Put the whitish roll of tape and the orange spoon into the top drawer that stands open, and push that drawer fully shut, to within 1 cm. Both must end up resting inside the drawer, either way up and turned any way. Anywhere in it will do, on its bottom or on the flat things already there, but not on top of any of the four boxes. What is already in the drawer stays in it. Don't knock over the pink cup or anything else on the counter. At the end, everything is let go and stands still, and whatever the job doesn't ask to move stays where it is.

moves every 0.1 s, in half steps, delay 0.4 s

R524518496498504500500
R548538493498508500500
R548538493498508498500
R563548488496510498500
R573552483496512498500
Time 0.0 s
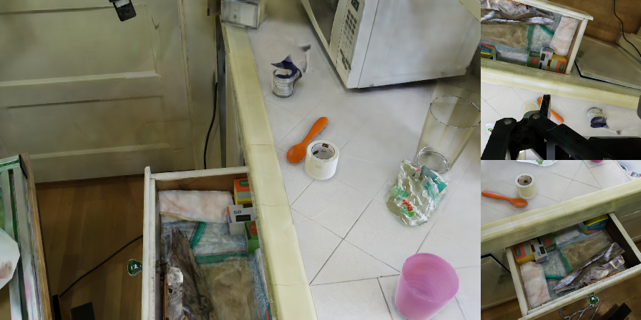C546 R459571391513598517462489592088e344514323

R583558480496512498500
R569548481496510498500
R571550481494510498500
R575550481494510496500
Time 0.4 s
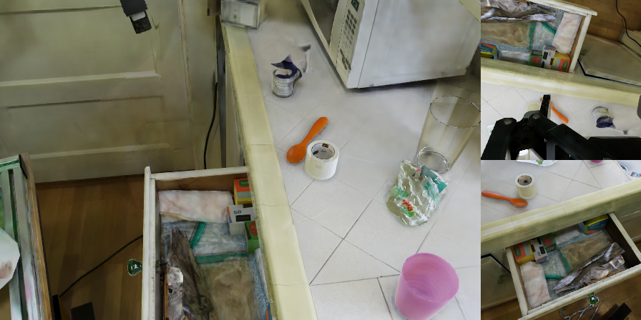C546 R464577391514598517464489593088e348511326

R583554480494512496500
R569544481496510498500
R573546483494512498500
R579546483494512498500
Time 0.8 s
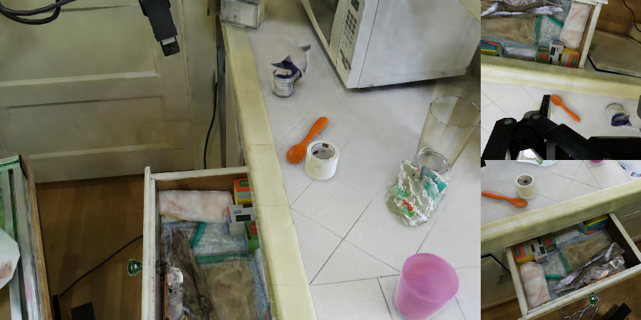C546 R473584390514598515469490595088e355505331

R589550482494514496500
R573540485494512498500
R577544485494512498500
R581546486494512498500
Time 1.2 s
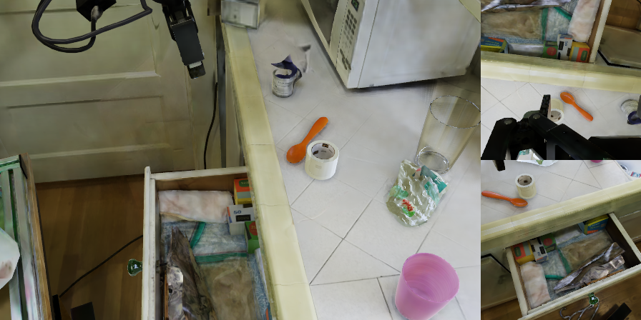C546 R482592388515598513473492596088e364501336

R589550484494514498500
R575540485496510498500
R579544487494512498500
R583546486494512498500
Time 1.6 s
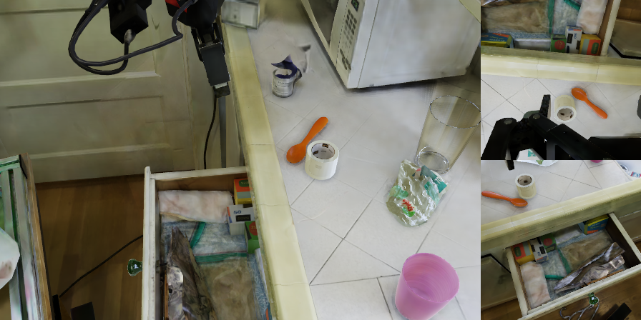C546 R490599387516598510478493597088e373498340

R591552484494514496500
R575542487496510498500
R577546487496510498500
R581548488494512498500
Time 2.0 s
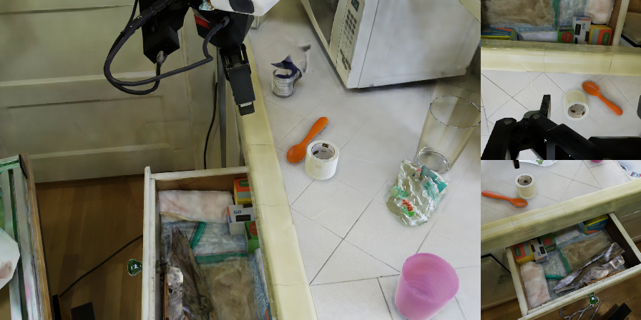C546 R500607385517598508483495598088e386496345

R589554488494514496500
R575544489496512496500
R576550499496512498500
R577556507496512498500
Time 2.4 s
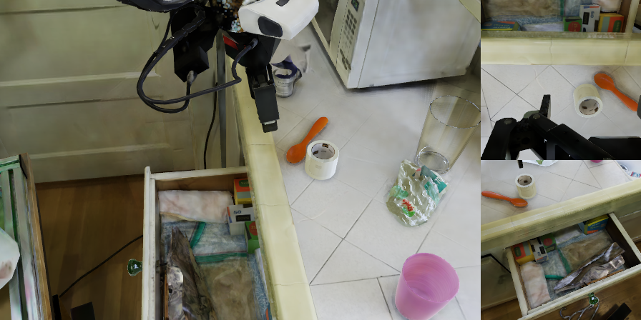C546 R509614384517598506487496599088e398496348

R581562513494512496500
R569550511496510496500
R562554524496506498500
R556554534
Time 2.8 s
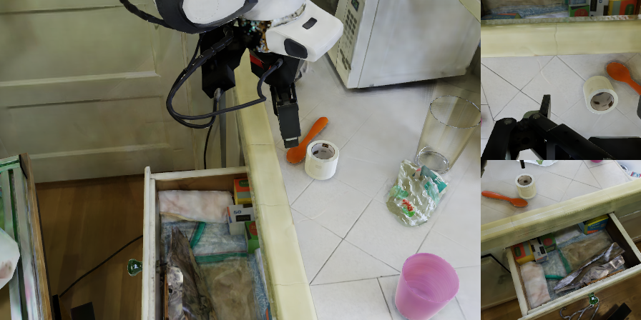C546 R518621383517598503493498600088e409498352

R553550541
R549548543
R538534531
R532526528
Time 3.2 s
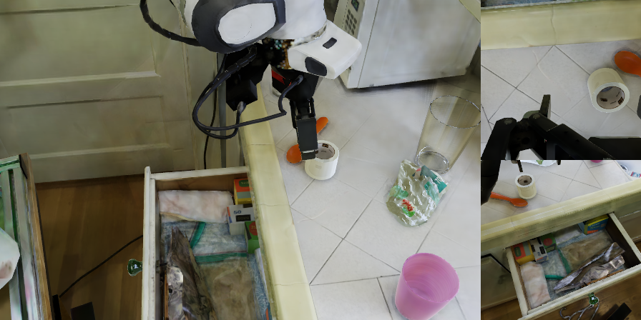C546 R525630385517599501497500600088e421501355

R528518526
R524514524
R522512525
R520512523
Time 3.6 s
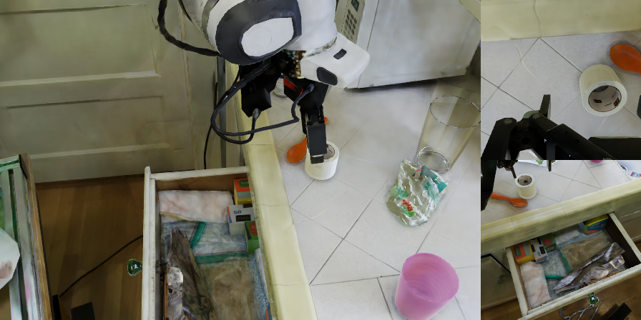C546 R529637390517599500497500600088e428505358

R519512519
R519512519
R519512517
R517508515
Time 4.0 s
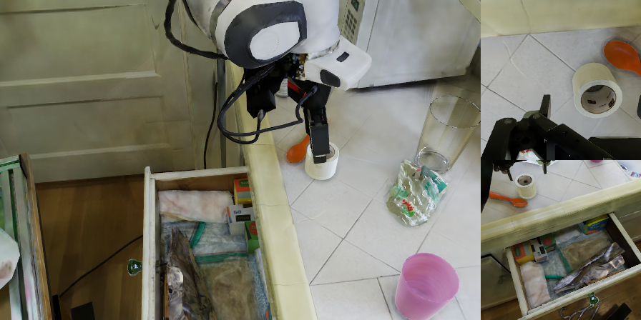C546 R531640393516599500497500600088e432507359

R515504511
R515500507
R512496505
R512496503
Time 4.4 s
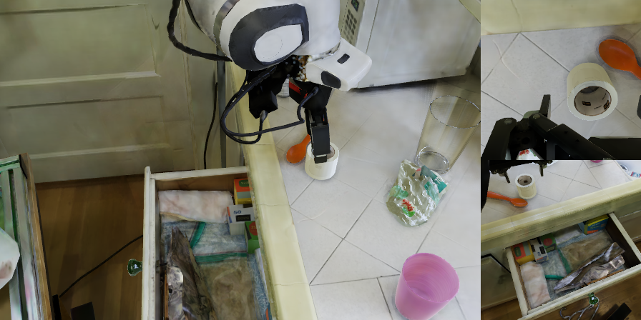C546 R532642395516599500497500600088e434509361

R510496503
R506498502
hold
hold
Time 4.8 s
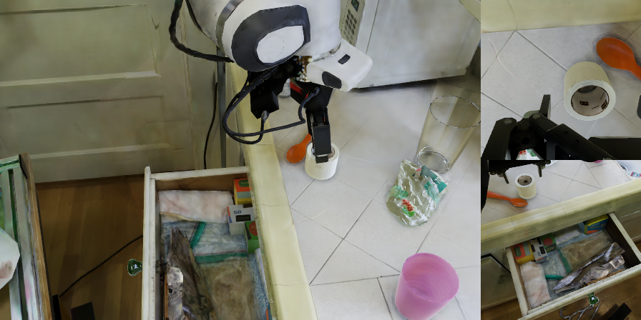C546 R533643396517599500497501600088e435510361

hold
hold
R502518498
R506532498
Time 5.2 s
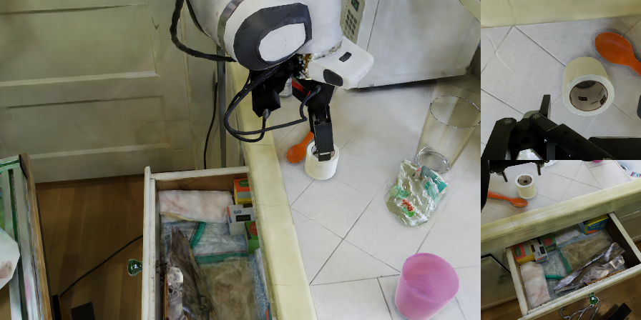C546 R534642397518598500497501600088e435510361

R506540498
R506534498
R508530497
R508524497
R508520497
R506518498
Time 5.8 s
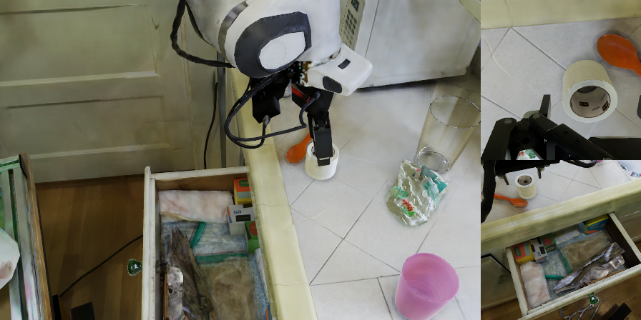C546 R534646396518598500497501600088e437511362

R506518498
R506518498
R506518498
R504512498
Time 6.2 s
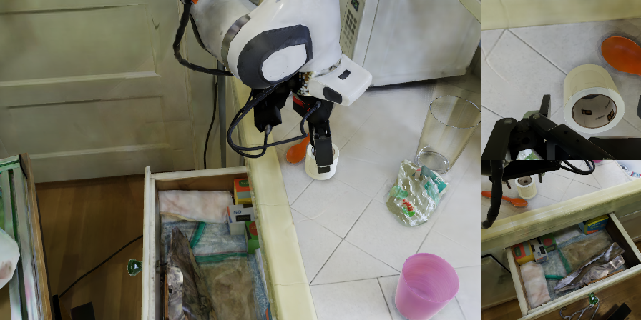C546 R535650396518598500497501600088e440513363

R504506498
hold
hold
R502498498500502498460
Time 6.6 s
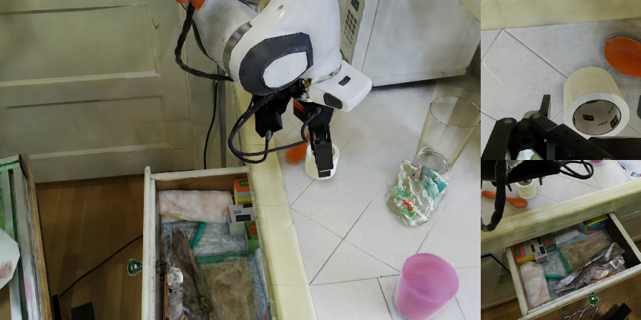C546 R535653396518598500497501600088e441515363

R500500498500502500460
R500500498500500500460
R498500498500500500460
R498500498500500500460
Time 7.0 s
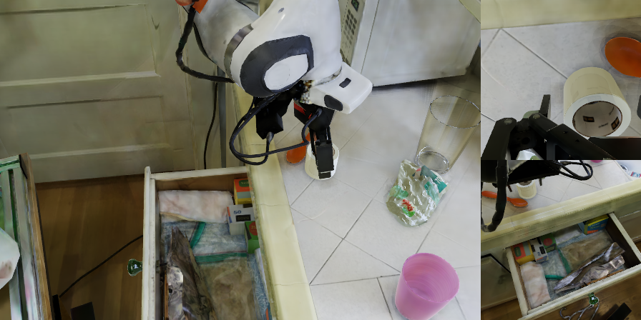C546 R536653396518598500497501600087e442515363

R498500498500500500460
R498500498500500500460
R498500498500500500460
hold
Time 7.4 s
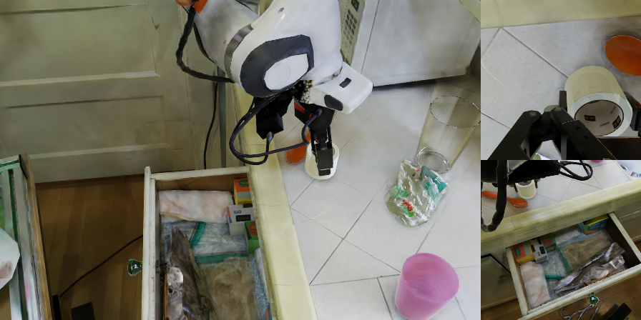C546 R536653396518598500498501600058e442515363

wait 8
R484474497
R470446494
R443436486502494504490
R420432477504488506490
R402436471505484510490
R418450475505486510490
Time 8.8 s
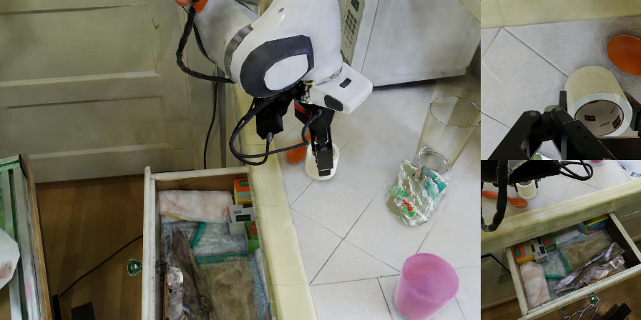C546 R536653396519598500498501600058e441515363

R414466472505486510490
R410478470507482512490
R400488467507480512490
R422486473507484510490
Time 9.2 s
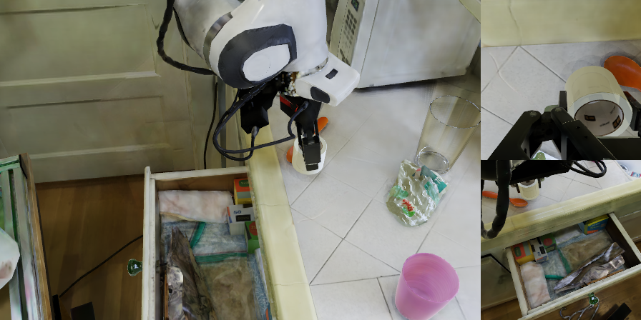C546 R528647394518598501494500600058e434509360

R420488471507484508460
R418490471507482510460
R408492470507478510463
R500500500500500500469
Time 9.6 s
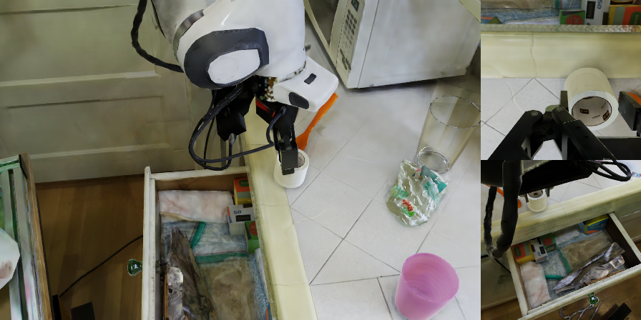C546 R516646390512599504487497599052e427505357

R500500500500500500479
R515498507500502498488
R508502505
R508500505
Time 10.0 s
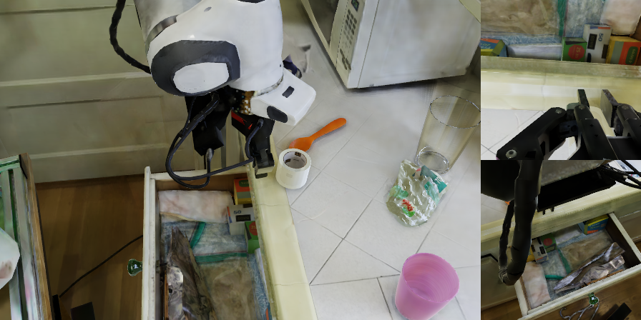C546 R505647385507599507481495598017e422502355

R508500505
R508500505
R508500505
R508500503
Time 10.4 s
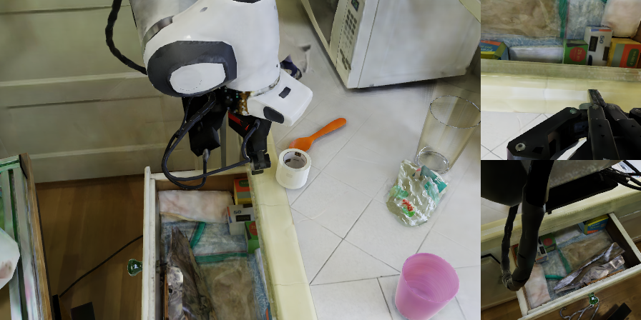C546 R505647385508599506481495598000e422502355

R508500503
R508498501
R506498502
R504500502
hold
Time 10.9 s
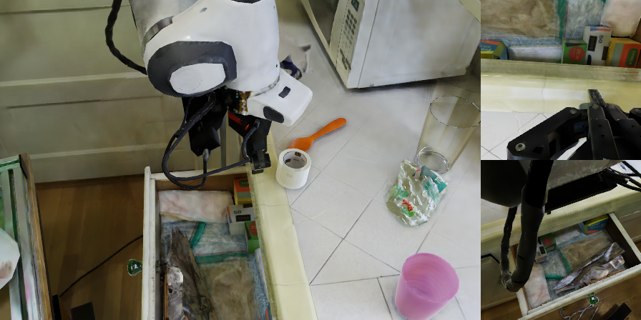C546 R505647386508599507481495598000e422502355

hold
hold
hold
hold
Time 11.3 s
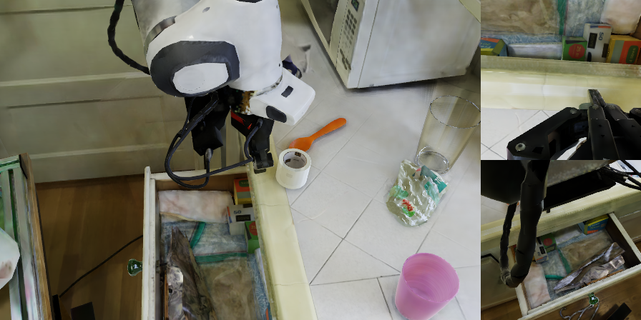C546 R506647386508599507481495598000e422502355

R510490503500496498517
R520482507498494496517
R531476510498490494532
R535474510498490494523
R535472510498490494532
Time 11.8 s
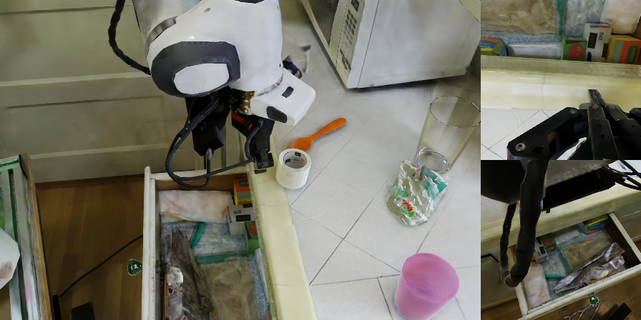C546 R506647386508599507481495598001e423502355

R535474510498490494523
R535474510498488494532
R533474510498488494523
R531480510498488494532
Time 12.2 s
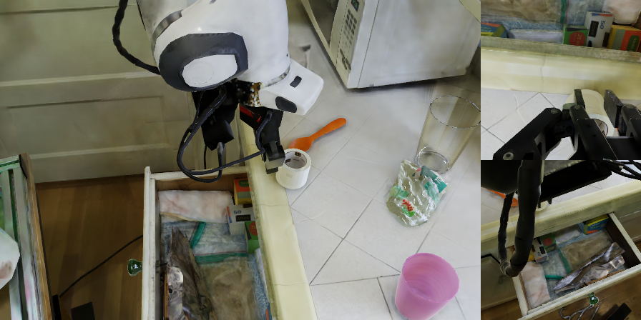C546 R510644387511599506478496597029e423502355

R529486508498486496523
R518494507498488498515
R514504505498490500508
R510512503498492500500
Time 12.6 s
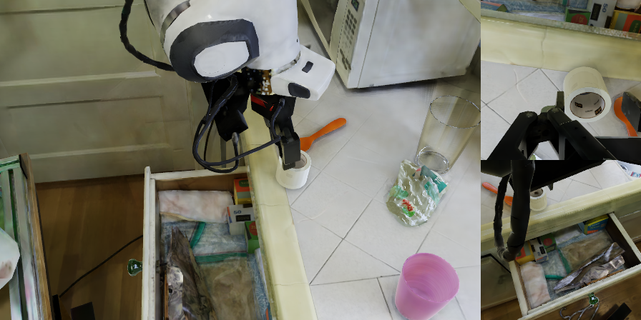C546 R516640389516599506474498597063e423502355

R508518503498492500500
R510520503498494500500
R512520503
R512514503
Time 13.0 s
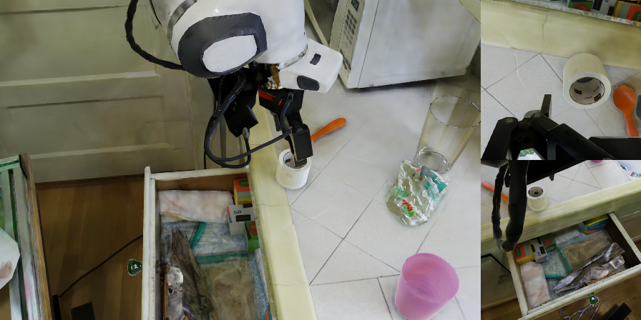C546 R520638390518598506471499596087e424503355

R510508503
R508504501
R506500500
R506500500
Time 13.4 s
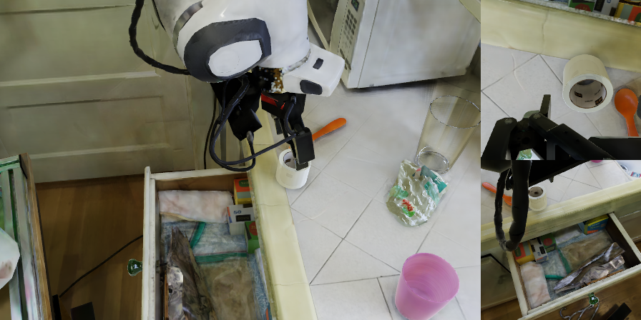C546 R521641390517598506470500595088e426504355

R504500500
hold
hold
hold
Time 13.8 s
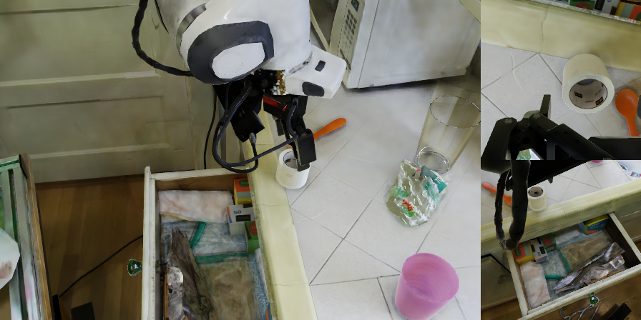C546 R521642390517598506469500595088e427504356

hold
hold
hold
hold
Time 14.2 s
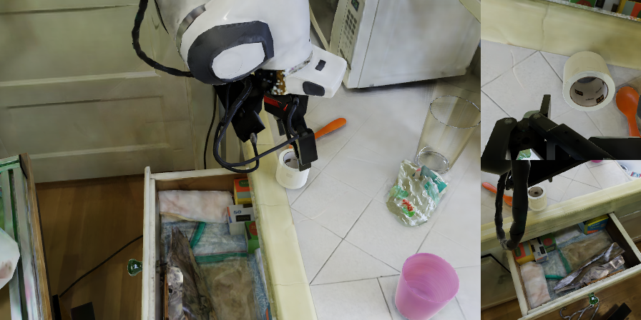C546 R522642391518598506469500595088e427504356

hold
hold
R498518500500500504500
R498532500
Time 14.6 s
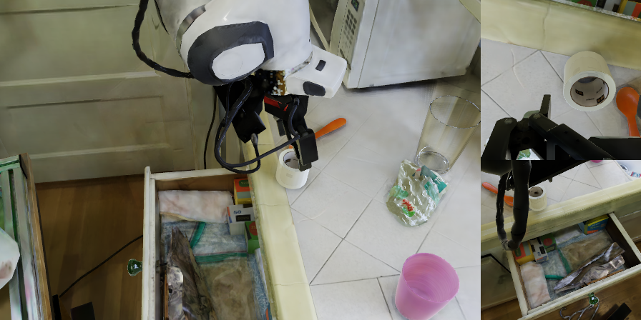C546 R522642390518598506468500595088e427505356

R500542502501500508500
R502534502
R508530503
R510524503500500504500
R510520503
R510520503500500504500
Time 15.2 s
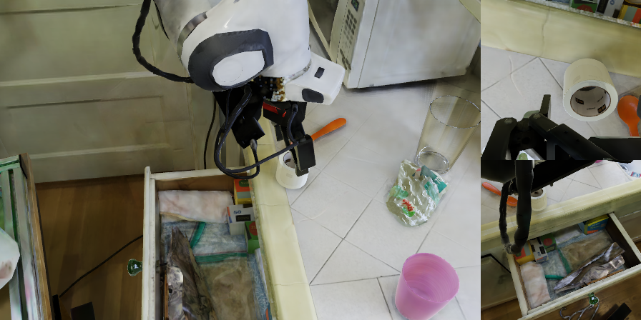C546 R521645390515599505468500595088e429506356

R510520503
R508520503500502504500
R508518503
R508512503
